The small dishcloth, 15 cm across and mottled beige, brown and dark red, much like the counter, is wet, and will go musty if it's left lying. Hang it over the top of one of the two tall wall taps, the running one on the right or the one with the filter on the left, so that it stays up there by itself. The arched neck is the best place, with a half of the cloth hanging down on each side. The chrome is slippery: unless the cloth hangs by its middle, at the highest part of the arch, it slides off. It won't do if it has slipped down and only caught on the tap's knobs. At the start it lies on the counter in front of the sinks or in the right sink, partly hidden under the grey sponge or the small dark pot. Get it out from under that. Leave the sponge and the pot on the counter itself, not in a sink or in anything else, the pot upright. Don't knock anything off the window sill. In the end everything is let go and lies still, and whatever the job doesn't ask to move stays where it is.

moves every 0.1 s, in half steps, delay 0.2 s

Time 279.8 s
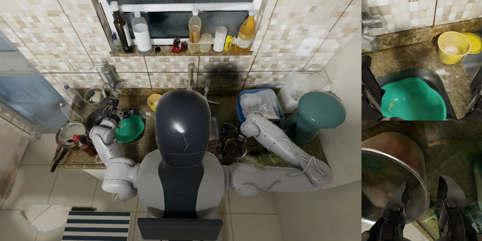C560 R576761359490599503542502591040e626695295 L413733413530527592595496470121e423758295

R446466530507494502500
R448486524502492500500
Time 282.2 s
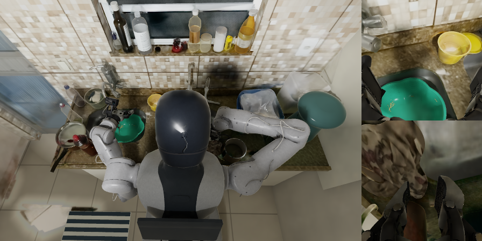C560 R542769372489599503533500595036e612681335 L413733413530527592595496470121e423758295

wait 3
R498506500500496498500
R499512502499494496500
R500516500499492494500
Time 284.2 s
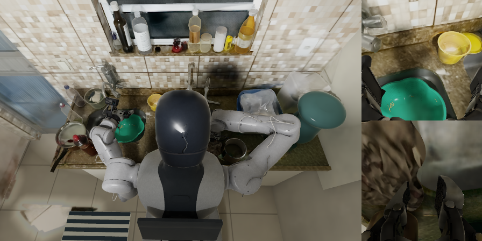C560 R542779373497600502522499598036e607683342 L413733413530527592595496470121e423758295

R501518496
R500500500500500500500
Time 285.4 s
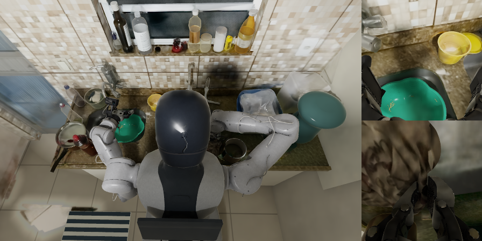C560 R541780374496600503522498597011e606683342 L413733413530527592595496470121e423758295

R500450500
R498424507
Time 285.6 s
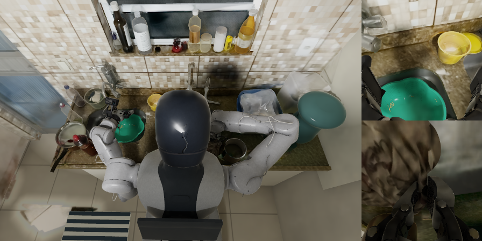C560 R542780373497600502522498597011e607683342 L413733413530527592595496470121e423758295

R498412509
R498442509
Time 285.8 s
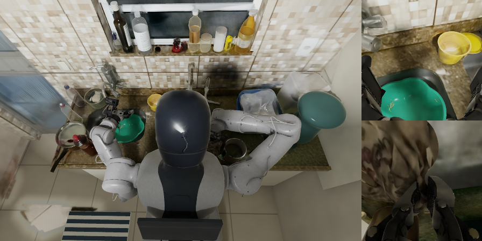C560 R542774372497600501522499597011e607681341 L413733413530527592595496470121e423758295

R498476509
R499496502
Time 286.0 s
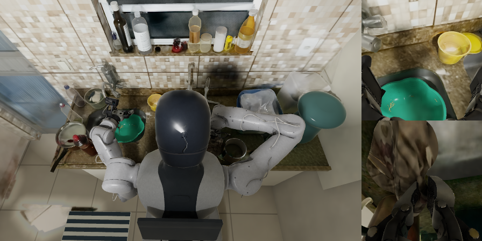C560 R541766373497600503522498597011e608678339 L413733413530527592595496470121e423758295

hold
hold
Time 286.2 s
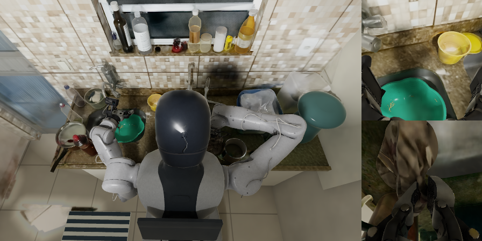C560 R542766373497600503522498597011e608678339 L413733413530527592595496470121e423758295

hold
hold
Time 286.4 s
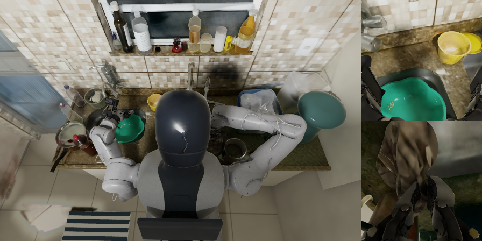C560 R541765373496600503522498597011e608678339 L413733413530527592595496470121e423758295

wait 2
R496476532525490494490
R493454562552482487490
R485438570563474488490
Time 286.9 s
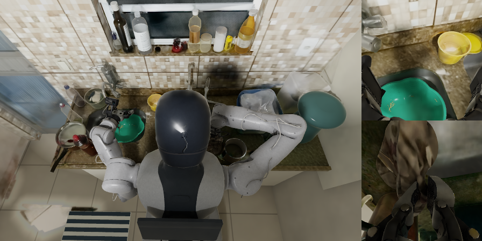C560 R542764376499600510520491598011e608677339 L413733413530527592595496470121e423758295

R482434567564472492490
R480428561561468497490
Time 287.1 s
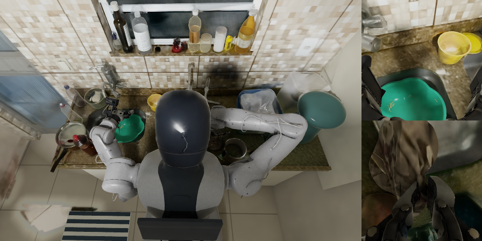C560 R540758385501594533510467594011e608674338 L413733413530527592595496470121e423758295

R480426553558466500490
R480412542555464505490
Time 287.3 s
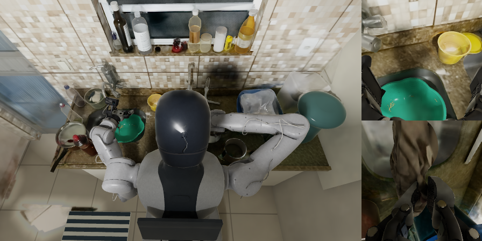C560 R538750392498584554499446584011e609673336 L413733413530527592595496470121e423758295

R479404532550462508490
R480390518538462511490
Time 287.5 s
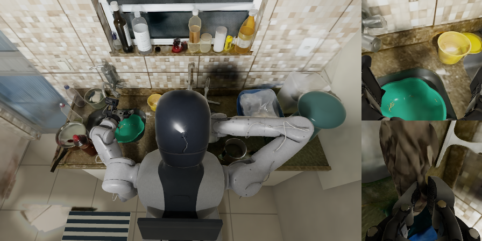C560 R535741397488571570488429570011e613674331 L413733413530527592595496470121e423758295

R481380505530464511490
R481364499528464513490
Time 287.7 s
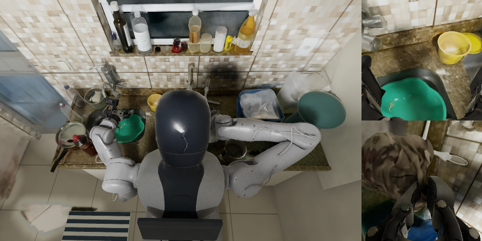C560 R532731399475560576481420557011e618675323 L413733413530527592595496470121e423758295

R480358493524462514490
R486354493519464512490
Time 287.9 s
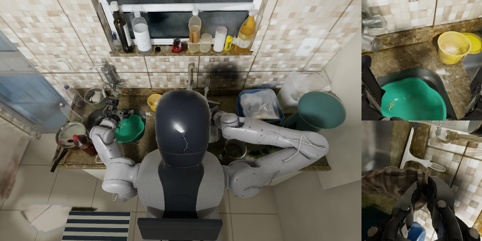C560 R529718399461552576476415546011e622678315 L413733413530527592595496470121e423758295

R491352496517468510490
R495352497510470508490
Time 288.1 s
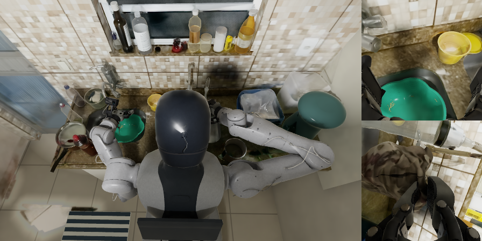C560 R526705397448546572473411538011e624680309 L413733413530527592595496470121e423758295

R497354495505470505490
R488364501507474504490e489466521
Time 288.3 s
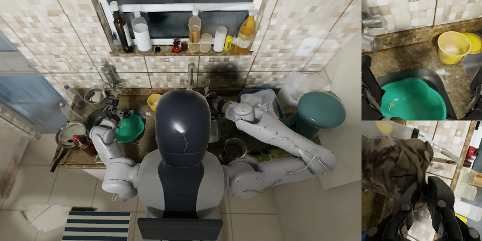C560 R525691396438543566471410532011e624679307 L413733413530527592595496470121e423758295

R476380502507476504490e484460533
R451414509503480503490
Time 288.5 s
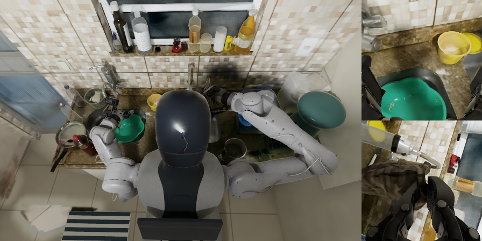C560 R524677396431540560470409527011e623676308 L413733413530527592595496470121e423758295

R432434517503484505490
R405462524505488505490
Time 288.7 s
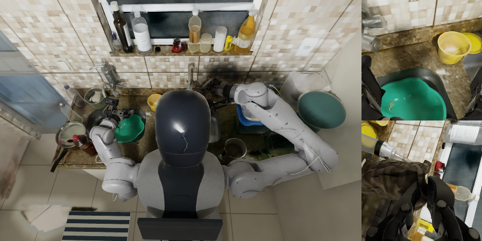C560 R520667396426538556469408523011e620671312 L413733413530527592595496470121e423758295

R391480532506492507490
R390498538503494505490
